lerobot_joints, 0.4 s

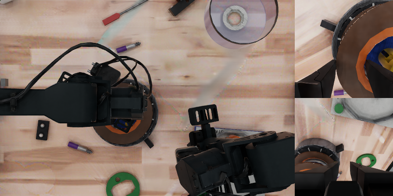R joints 16 96 83 -57 0 7, -106 -94 180, -9 32 -94, -99 -17 4, 16. L joints -1 105 84 -68 0 -62, -7 113 112, 0 0 -100, -48 -88 0, 35. Camera 4 6 856, 0 0 -100, 1 -100 0
{"right_j1.pos": 16.4, "right_j2.pos": 95.6, "right_j3.pos": 83.1, "right_j4.pos": -57.4, "right_j5.pos": 0.4, "right_j6.pos": 7.2, "right_grip.pos": 20, "left_j1.pos": -1.0, "left_j2.pos": 104.6, "left_j3.pos": 84.2, "left_j4.pos": -67.6, "left_j5.pos": -0.5, "left_j6.pos": -62.0, "left_grip.pos": 44}

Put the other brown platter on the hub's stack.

{"right_j1.pos": 16.4, "right_j2.pos": 95.6, "right_j3.pos": 83.1, "right_j4.pos": -57.4, "right_j5.pos": 0.4, "right_j6.pos": 7.2, "right_grip.pos": 19, "left_j1.pos": -1.1, "left_j2.pos": 105.0, "left_j3.pos": 81.7, "left_j4.pos": -64.6, "left_j5.pos": -0.6, "left_j6.pos": -61.4, "left_grip.pos": 0}
